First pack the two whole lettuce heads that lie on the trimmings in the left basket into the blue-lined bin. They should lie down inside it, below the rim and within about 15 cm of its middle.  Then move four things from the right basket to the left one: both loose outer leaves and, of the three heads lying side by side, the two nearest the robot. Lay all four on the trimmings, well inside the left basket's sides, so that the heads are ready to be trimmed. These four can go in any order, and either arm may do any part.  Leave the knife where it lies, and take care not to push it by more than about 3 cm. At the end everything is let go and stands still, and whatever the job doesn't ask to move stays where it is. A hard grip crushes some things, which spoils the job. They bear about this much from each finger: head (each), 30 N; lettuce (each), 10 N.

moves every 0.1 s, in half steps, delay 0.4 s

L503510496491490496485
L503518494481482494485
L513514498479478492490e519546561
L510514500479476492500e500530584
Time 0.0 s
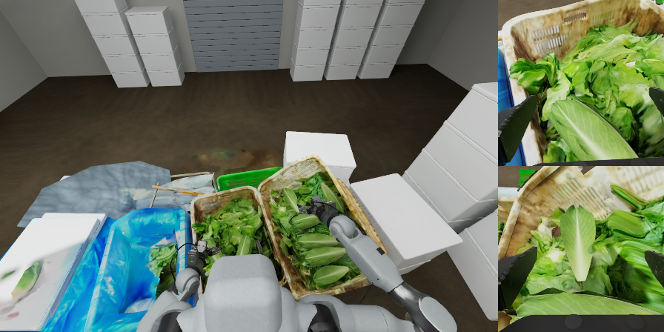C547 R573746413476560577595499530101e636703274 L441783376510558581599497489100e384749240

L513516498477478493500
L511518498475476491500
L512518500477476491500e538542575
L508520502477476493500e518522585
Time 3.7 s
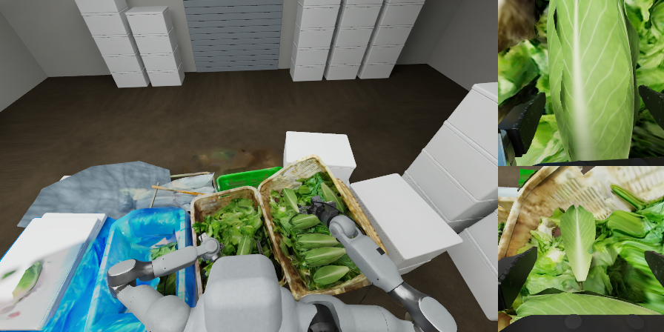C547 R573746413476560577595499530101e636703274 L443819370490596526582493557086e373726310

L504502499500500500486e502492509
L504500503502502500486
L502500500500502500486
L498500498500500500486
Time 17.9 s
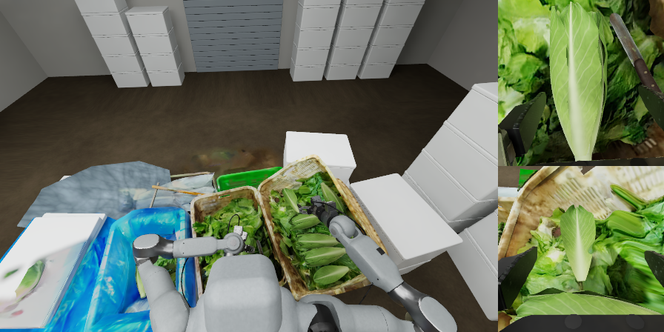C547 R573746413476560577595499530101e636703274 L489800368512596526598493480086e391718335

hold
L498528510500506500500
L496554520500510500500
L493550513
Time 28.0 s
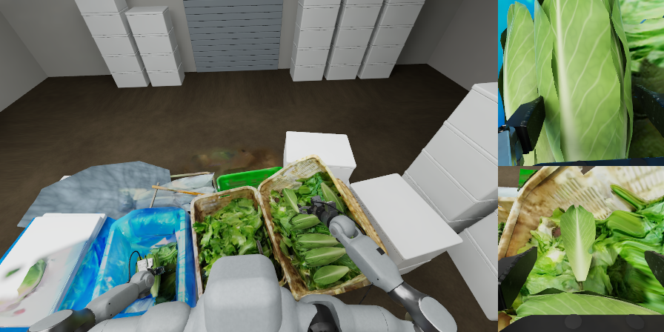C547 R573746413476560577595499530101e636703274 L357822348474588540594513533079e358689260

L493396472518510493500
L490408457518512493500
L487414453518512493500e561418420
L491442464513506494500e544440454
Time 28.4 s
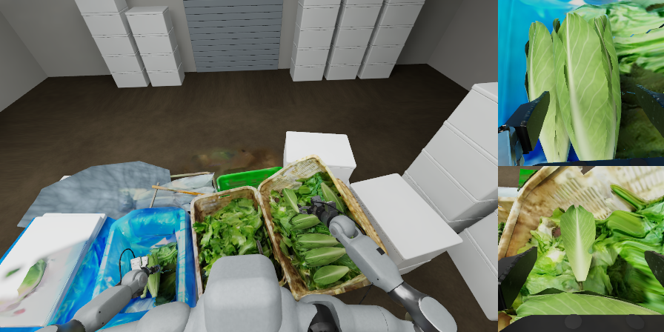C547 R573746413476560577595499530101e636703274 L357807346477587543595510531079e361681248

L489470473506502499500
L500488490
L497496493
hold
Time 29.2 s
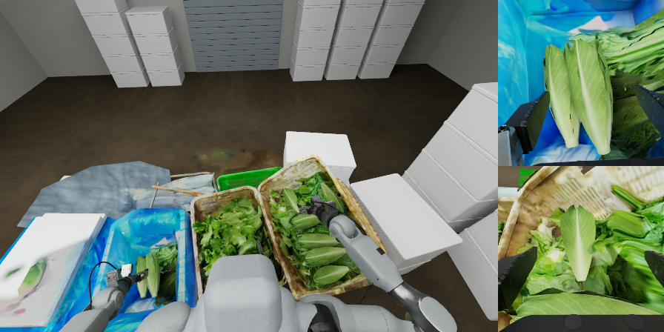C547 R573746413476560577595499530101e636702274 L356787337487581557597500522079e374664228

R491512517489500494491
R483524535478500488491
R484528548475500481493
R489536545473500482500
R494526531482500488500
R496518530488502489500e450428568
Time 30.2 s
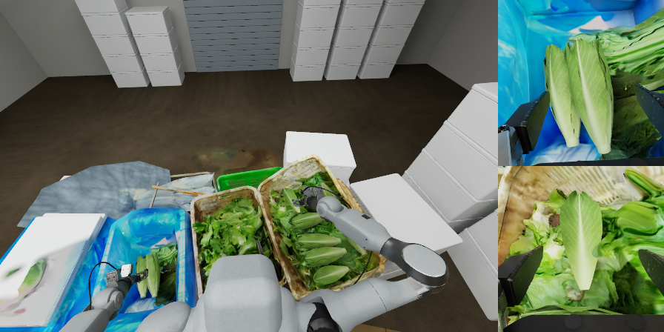C547 R567752423483577562595495531092e627666302 L355786337487581557597500522079e374664228

R497506514493500496500e464466530
R496506511494500497500e460462529
R502506513495502495500
R499506514495500495500
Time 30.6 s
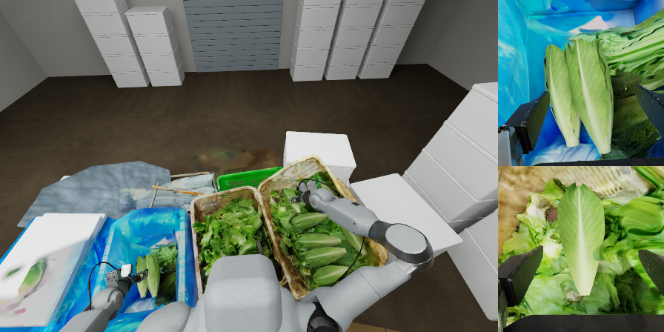C547 R566756427488583555595493531092e617656313 L355786337487581557597500522079e374664228

R498506512494500497500
R499504506e475480515
Re480482506
R506500501
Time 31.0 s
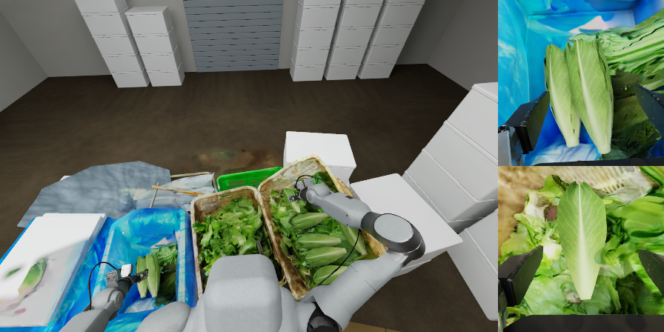C547 R565757429490585551594492532092e611650318 L355786337487581557597500522079e374664228

hold
hold
hold
hold
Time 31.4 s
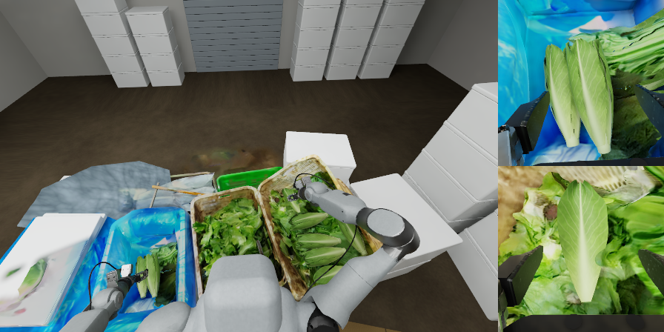C547 R564758430491587549594492532092e607648321 L355786337487581557597500522079e374664228

R495522517
R487546534
R486550530498502500500
R489546524e467510542
R491540525e468508539
R497540516
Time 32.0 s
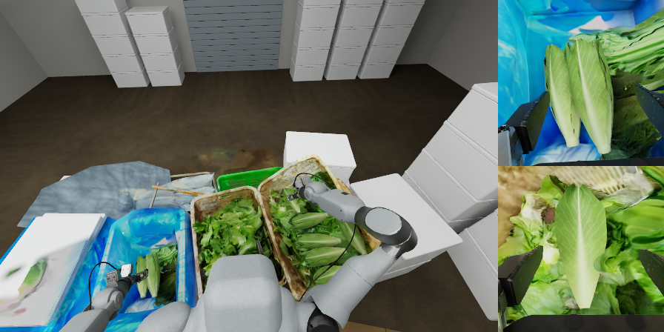C547 R564760433491586550595491532092e605649323 L355786337487581557597500522079e374664228

R500528508
R496522507
R492518509
R493518505
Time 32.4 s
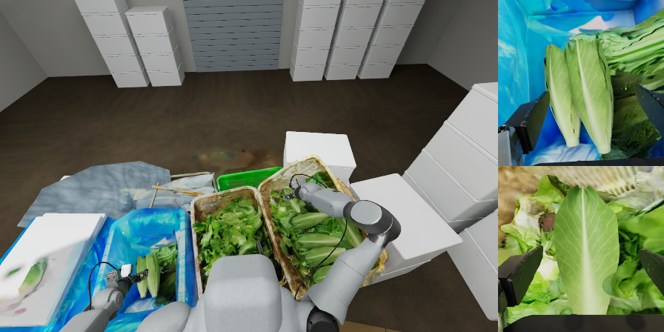C547 R561769438491586550595492531092e600652332 L355786337487581557597500522079e374664228

R495516505
R497516506
R495516505
R495516503
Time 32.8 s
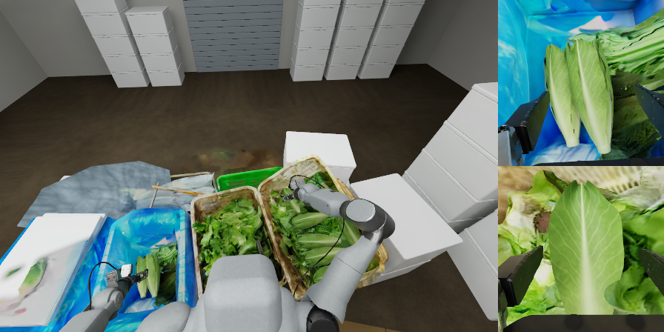C547 R561773440492586550595491531092e598654335 L355786337487581557597500522079e374664228

R495512503
R498506502500502500495
R496502499500500500495
R496502499500500500495
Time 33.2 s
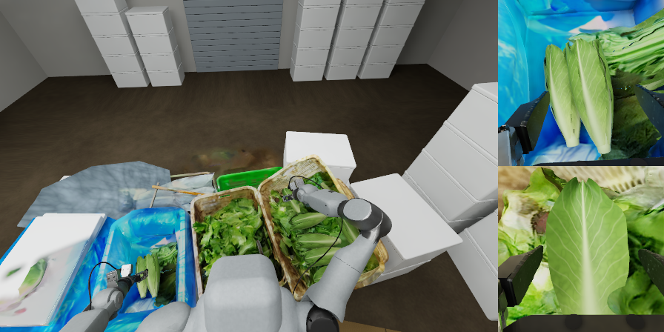C547 R561776441492586550595491531092e597656336 L355786337487581557597500522079e374664228

R496502497500500500495
R496502497500500500495
R496502497500500500495
R498502500500500500495
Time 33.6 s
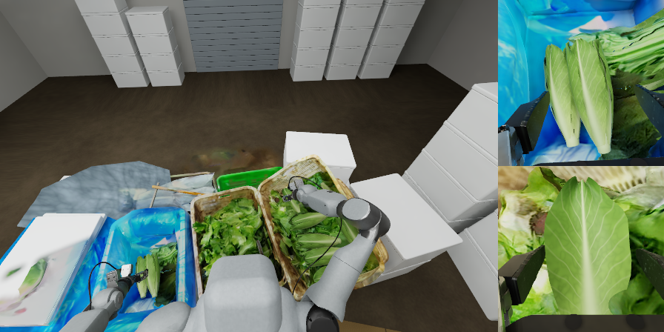C547 R561777442492586550595491530087e597657337 L355786337487581557597500522079e374664228

R498502500500500500495
R500500500500500500495
R500500500500500500495
R500500500500500500495
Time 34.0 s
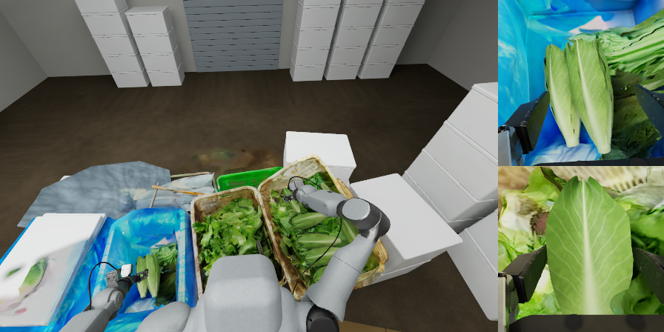C547 R560777441492586550595491530081e597657337 L355786337487581557597500522079e374664228

R500500500500500500495
R500500500500500500495
R500500500500500500495
hold
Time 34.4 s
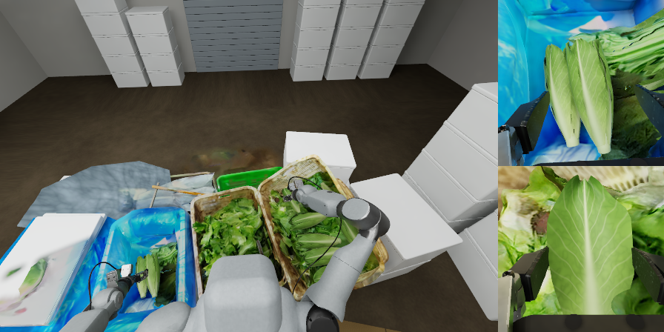C547 R560777441492586550595491530075e597657337 L355786337487581557597500522079e374664228

R500500500500500500509
hold
hold
hold
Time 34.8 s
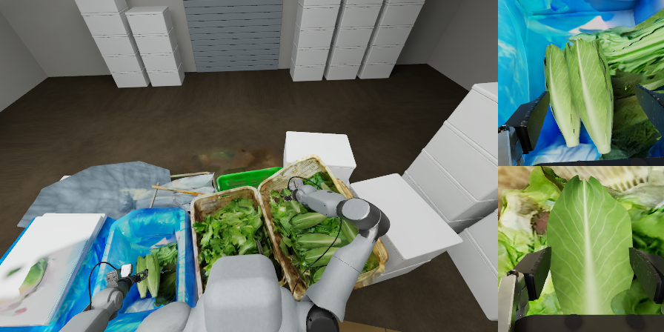C547 R560777441492586550595491530072e597657337 L355786337487581557597500522079e374664228

hold
R496472499
R492446498
R473418501502494498500
R456410497502490498500
R440432496504484501500
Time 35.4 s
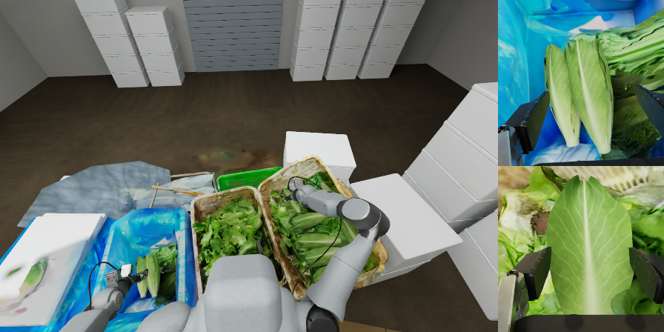C547 R560776441492587550595491530072e597656337 L355786337487581557597500522079e374664228

R436458494504482501500
R435488487502482500500e471478504
R427494490502480500500e465482511
R437500490502480498500
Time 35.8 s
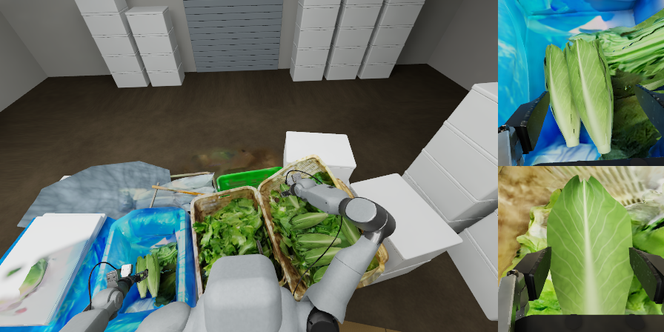C547 R553762441490586550593491535072e595649333 L355786337487581557597500522079e374664228

R434502491502480498500
R429506488502480498500
R431506490502480500500
R433506489502480500500
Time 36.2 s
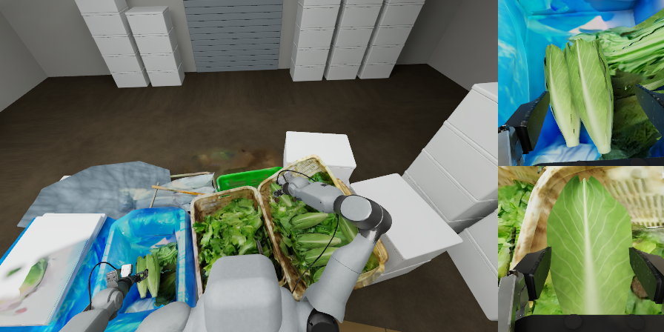C547 R539758439483585550588490547072e591645334 L355786337487581557597500522079e374664228

R432504493504480499500
R430502492504480499500
R431508488502480500500
R431510490502480500500
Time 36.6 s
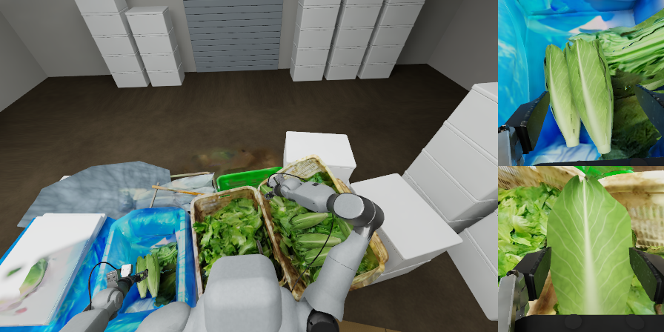C547 R525759436476584548580489559072e586645337 L355786337487581557597500522079e374664228

R434508493502480500500
R434512495504478499500
R436518495504478499500
R438522492502480500500
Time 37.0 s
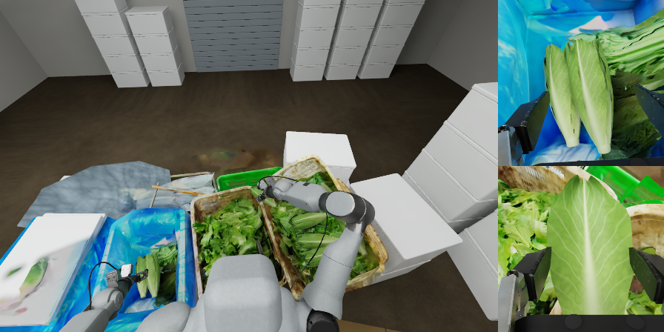C547 R511760434469583546570487570072e581646340 L355786337487581557597500522079e374664228

R442528497502480500500
R442534497504478499500e482538529
R444536495504478499500e486542528
R446542494502480502500
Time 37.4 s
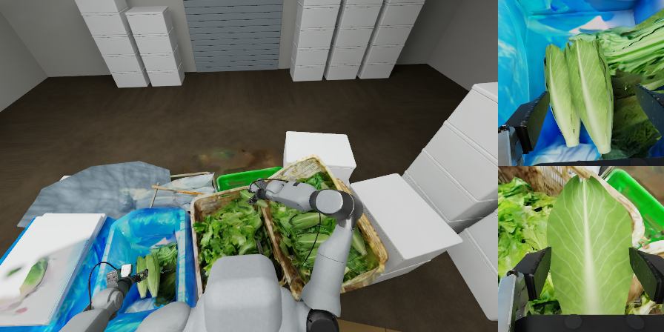C547 R497763432462582542558485580072e574648345 L355786337487581557597500522079e374664228

R448546496502478500500
R454550497502480498500
R459552500504480499500e485556526
R462558499504480501500e491564527
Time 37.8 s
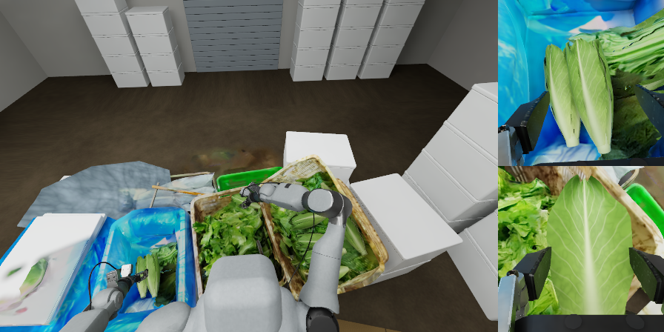C547 R485770430456582538544483588072e570655350 L355786337487581557597500522079e374664228

R464556499502482502500
R465558499502482500500
R465560501504482499500
R471562500502482498500e486570518
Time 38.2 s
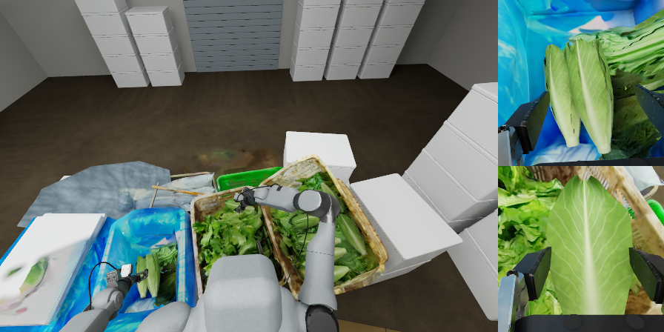C547 R475781429451581532529480594072e564664355 L355786337487581557597500522079e374664228

R471560500502482498500e491576515
R469560504502486502500
R467560500502484500500
R477562502502488498500
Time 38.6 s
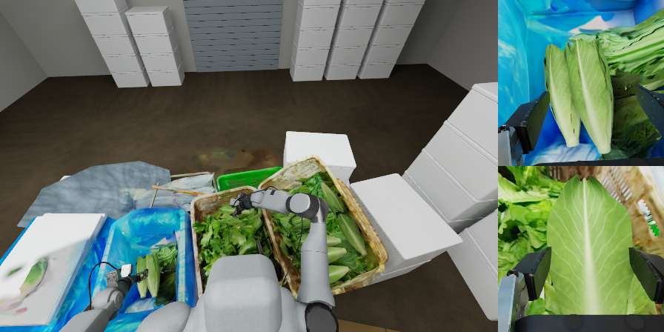C547 R467793427446580526515479597072e558676359 L355786337487581557597500522079e374664228

R489558506504492499500e489566502
R495552505502494500500e498562500
R493540503500498502500
R496524507
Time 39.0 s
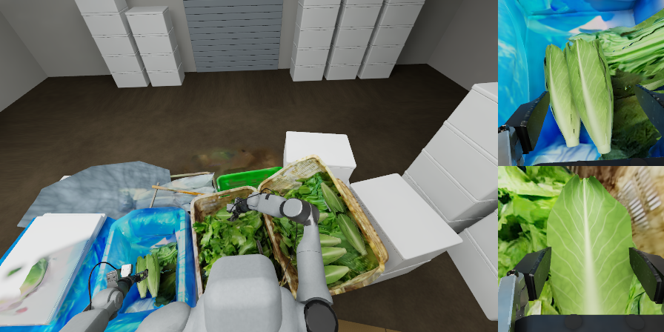C547 R460805426443580520503478597072e554689362 L355786337487581557597500522079e374664228

R497520504
R501520504500498500500
R504522503e505530497
R503518505e507528497
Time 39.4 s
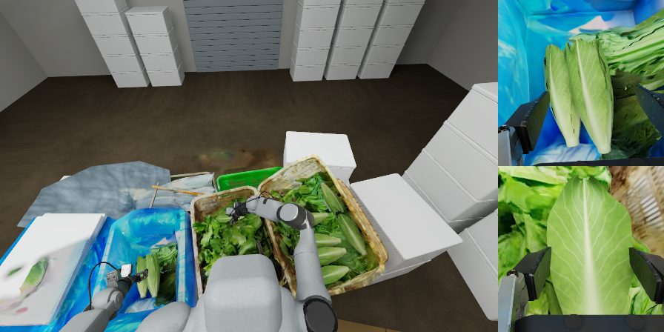C547 R459814426443580518498476597072e551700362 L355786337487581557597500522079e374664228

R503514505
R505514505
R504516503
R500512500
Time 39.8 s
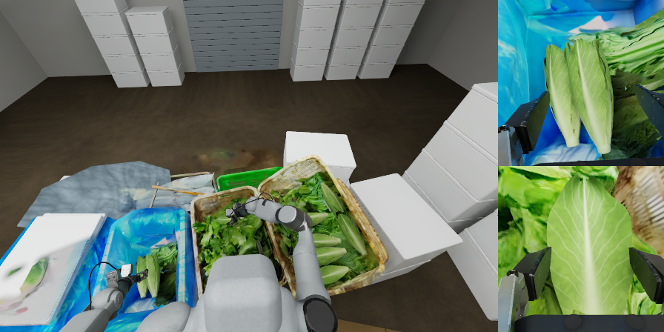C547 R458818426442580517497476597072e550704361 L355786337487581557597500522079e374664228

R502506502500498498514
R503502505502500498514
R503500505502500500510
R504502499
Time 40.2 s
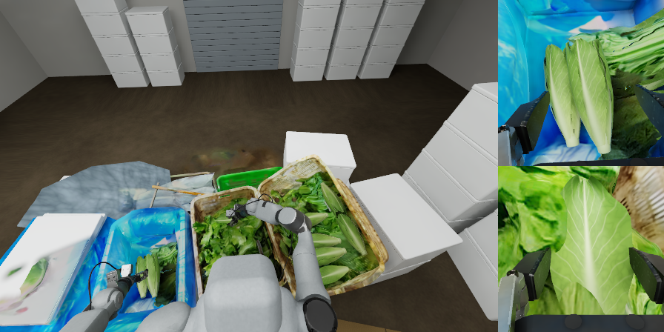C547 R458821426442580518497477597072e550707361 L355786337487581557597500522079e374664228

R506502503
R506502503
hold
hold
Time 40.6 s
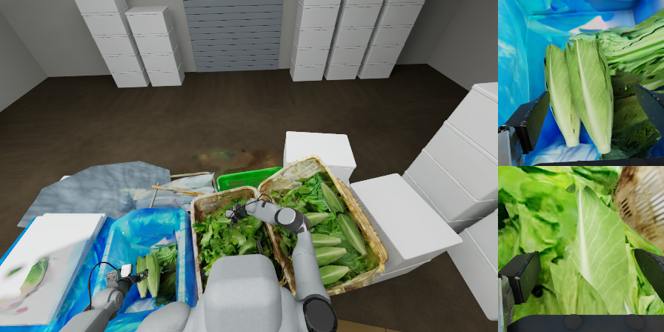C547 R457821426442579518497476597086e550707361 L355786337487581557597500522079e374664228

hold
hold
hold
R500472500
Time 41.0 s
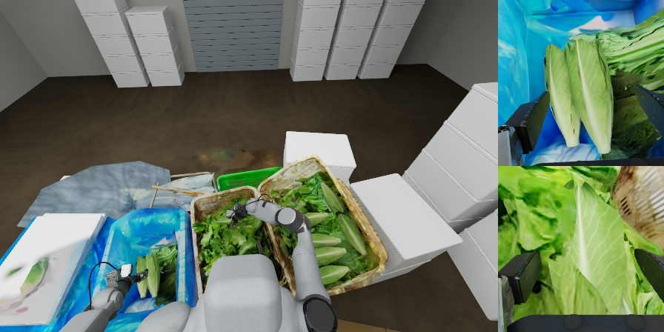C547 R458821426442580518497476597086e550707361 L355786337487581557597500522079e374664228

R502444498
R515410495500502498500
R529394485499502496500
R549398471497500493500
R563408461498500491500e581418481
R572418457496500489500e583426473
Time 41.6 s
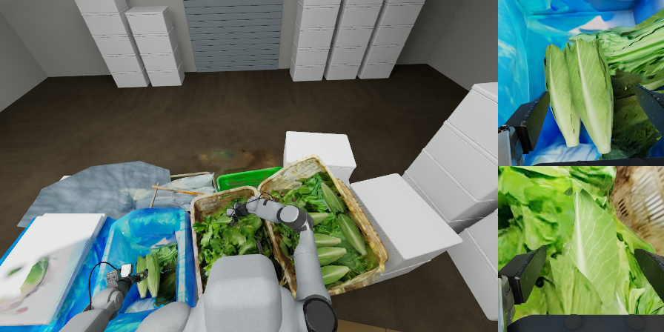C547 R460815426443580518497476597086e554701361 L355786337487581557597500522079e374664228

R566418454496502491500
R566416456498502491500
R572418457498500489500
R576420458498500489500
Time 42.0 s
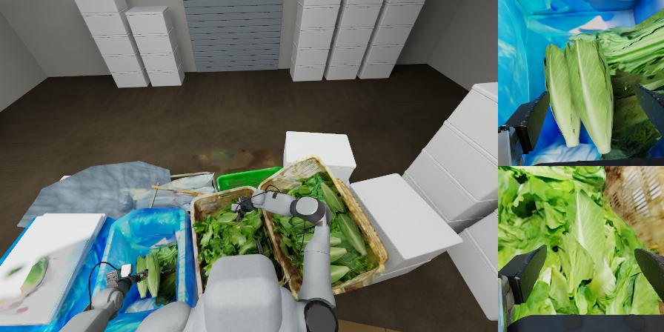C547 R473796421449584518498478597086e567683359 L355786337487581557597500522079e374664228

R575420460498502489500
R577422460498502489500
R575422460498500489500
R568434464498502491500
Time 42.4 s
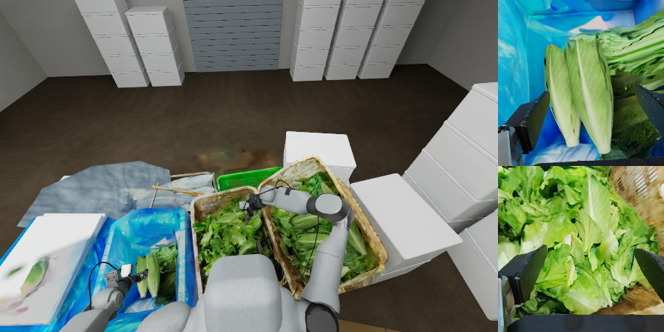C547 R488780413455588517498480598086e581668351 L355786337487581557597500522079e374664228

R559446469500502492500
R557458470500502492500
R554462472499502494500
R556468472497502493500
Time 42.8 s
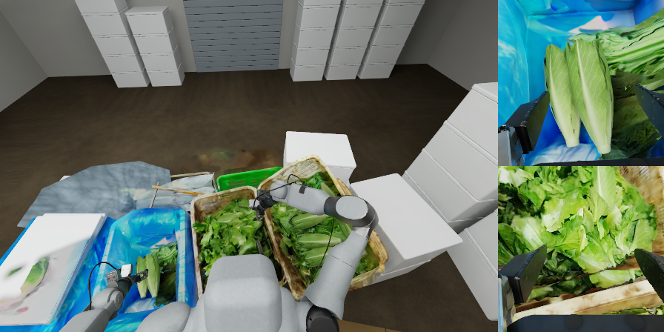C547 R504765405462591515498483598086e592656340 L355786337487581557597500522079e374664228

R557472470497502493500e519466455
R559476471499502494500e518468452
R563478468500500492500
R561482469500500492500
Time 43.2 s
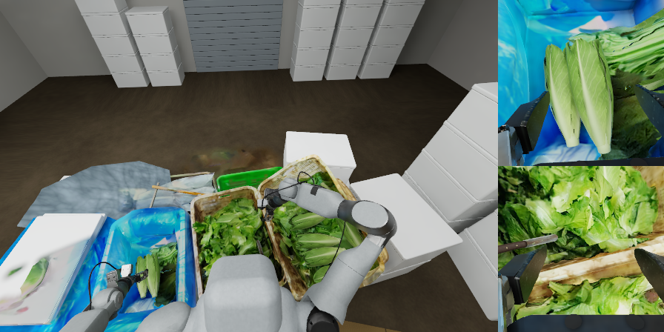C547 R516757400467593515498484599086e599650330 L355786337487581557597500522079e374664228

R559486471499502494500
R563492468497502493500
R561494469497502493500
R561494469499502494500
